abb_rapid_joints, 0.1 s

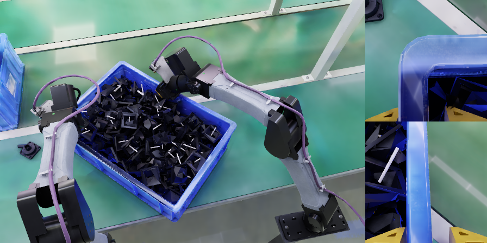R joints 38 133 124 -35 1 -7, 493 71 159, 58 42 -70, 67 -74 10, 24. L joints 5 89 70 -42 -18 -36, 371 393 153, 43 35 -83, 70 -72 5, 23. Camera -132 127 909, 53 -10 -84, -19 -98 0
T_ROB_R: MoveAbsJ [38.1,133.4,124.4,-35.2,1.2,-7.1], vmax, fine, tool0;
T_ROB_R: g_MoveTo 23.6;
T_ROB_L: MoveAbsJ [4.9,88.8,70.1,-42.4,-18.3,-35.6], vmax, fine, tool0;
T_ROB_L: g_MoveTo 22.7;

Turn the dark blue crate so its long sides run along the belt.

T_ROB_R: MoveAbsJ [37.9,133.2,123.5,-34.8,0.0,-5.9], vmax, fine, tool0;
T_ROB_R: g_MoveTo 58.3;
T_ROB_L: MoveAbsJ [4.9,88.9,70.2,-43.3,-18.5,-35.4], vmax, fine, tool0;
T_ROB_L: g_MoveTo 58.1;
